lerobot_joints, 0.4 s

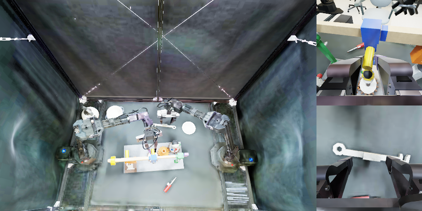R joints -37 30 -9 16 75 44, 230 -63 56, -26 9 -96, -6 99 11, 57. L joints 24 17 1 -59 87 108, -8 28 206, -84 -23 -50, -27 96 1, 17. Camera -232 12 1256, 45 -1 -90, 1 -100 2
{"right_j1.pos": -37.2, "right_j2.pos": 29.9, "right_j3.pos": -9.4, "right_j4.pos": 16.1, "right_j5.pos": 74.5, "right_j6.pos": 44.1, "right_grip.pos": 94, "left_j1.pos": 24.3, "left_j2.pos": 17.2, "left_j3.pos": 1.2, "left_j4.pos": -59.4, "left_j5.pos": 87.4, "left_j6.pos": 108.0, "left_grip.pos": 28}

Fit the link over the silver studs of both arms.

{"right_j1.pos": -36.4, "right_j2.pos": 33.4, "right_j3.pos": -15.1, "right_j4.pos": 14.0, "right_j5.pos": 79.5, "right_j6.pos": 57.0, "right_grip.pos": 96, "left_j1.pos": 24.3, "left_j2.pos": 17.2, "left_j3.pos": 1.2, "left_j4.pos": -59.4, "left_j5.pos": 87.4, "left_j6.pos": 108.0, "left_grip.pos": 3}
